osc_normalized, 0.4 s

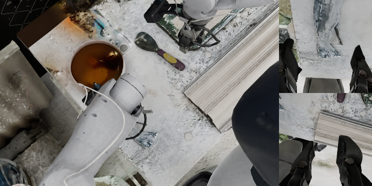R 409 -172 222, -4 14 -99, 26 -96 -14, 36. L 393 72 67, 1 0 -100, 15 -99 0, 83. Camera 173 219 1194, 22 -20 -96, -67 -74 0

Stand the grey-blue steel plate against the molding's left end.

[-0.004, -0.006, 0.003, -0.009, -0.001, 0.002, 0.40, -0.002, -0.010, -0.026, 0.002, 0.001, 0.015, -0.36]
